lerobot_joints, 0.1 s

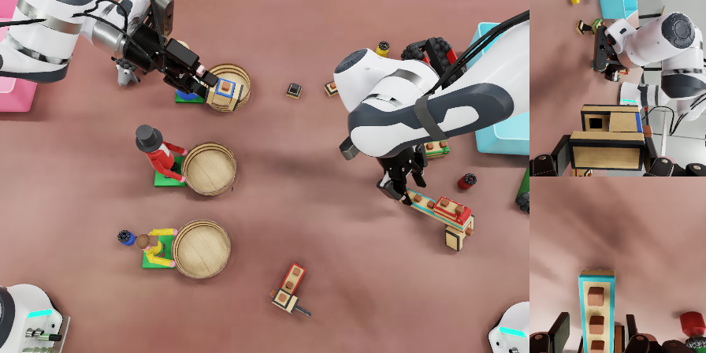R joints 17 31 24 -120 -17 105 4, 297 -304 49, -44 -52 -73, 77 -63 -1, 52. L joints -14 21 -6 -119 -71 101 51, 427 132 243, -40 -86 -31, -18 -26 95, 63. Camera -4 -1 896, 36 3 -93, 3 -100 -2
{"right_j1.pos": 17.0, "right_j2.pos": 30.9, "right_j3.pos": 23.8, "right_j4.pos": -120.2, "right_j5.pos": -16.9, "right_j6.pos": 104.6, "right_j7.pos": 3.7, "right_grip.pos": 59, "left_j1.pos": -13.9, "left_j2.pos": 20.8, "left_j3.pos": -5.7, "left_j4.pos": -118.9, "left_j5.pos": -71.3, "left_j6.pos": 100.7, "left_j7.pos": 50.9, "left_grip.pos": 72}

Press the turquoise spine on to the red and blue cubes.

{"right_j1.pos": 16.4, "right_j2.pos": 29.8, "right_j3.pos": 23.9, "right_j4.pos": -123.2, "right_j5.pos": -17.0, "right_j6.pos": 107.7, "right_j7.pos": 3.7, "right_grip.pos": 58, "left_j1.pos": -13.9, "left_j2.pos": 20.8, "left_j3.pos": -5.7, "left_j4.pos": -118.9, "left_j5.pos": -71.3, "left_j6.pos": 100.7, "left_j7.pos": 50.9, "left_grip.pos": 26}
